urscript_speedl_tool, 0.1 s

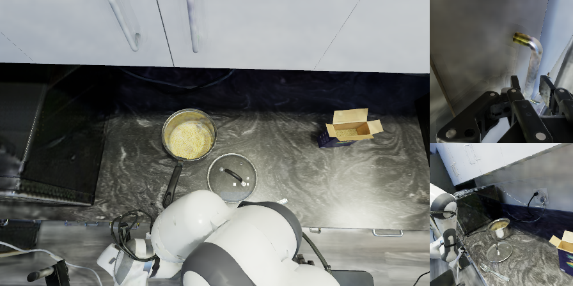R -329 957 -29, -40 75 52, -3 56 -83, 29. Camera 842, 0 95 30, 100 0 0

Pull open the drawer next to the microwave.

speedl(in_tool([-0.001, 0.004, 0.003, 0.00, 0.00, 0.00]), a=5)
rq_move(170)
